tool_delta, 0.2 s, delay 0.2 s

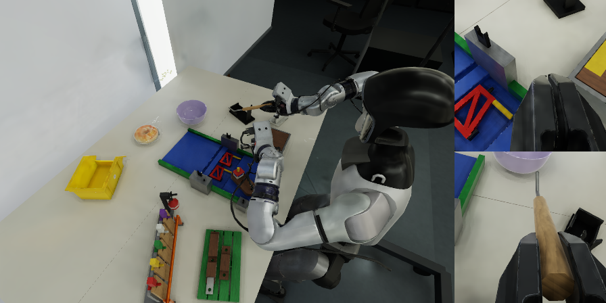R 131 527 650, -81 38 44, 37 -23 90, 12. L 89 566 522, -18 44 88, 98 1 20, 0. Camera 701, 0 77 64, 100 0 0

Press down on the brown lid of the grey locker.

R499539534479484528488 L493546546469483518500
